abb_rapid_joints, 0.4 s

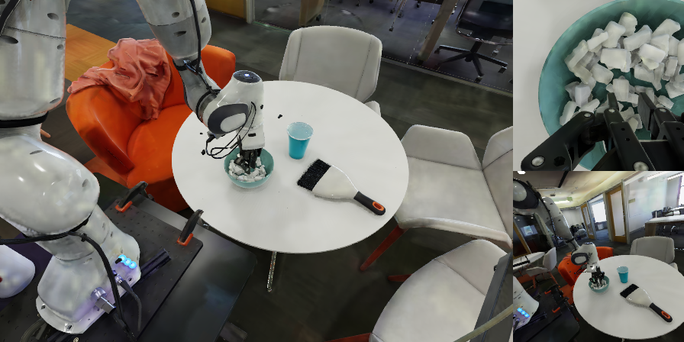R joints 0 33 -12 -136 20 167 67, 466 -127 53, 0 0 -100, 99 -14 0, 27. Camera -67 -420 756, 58 29 -76, 45 -89 0
MoveAbsJ [-0.3,33.0,-11.6,-135.8,19.8,167.4,67.5], vmax, fine, tool0;
g_MoveTo 26.8;

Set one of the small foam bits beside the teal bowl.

MoveAbsJ [0.0,33.6,-11.4,-136.1,20.6,168.2,68.3], vmax, fine, tool0;
g_MoveTo 25.9;
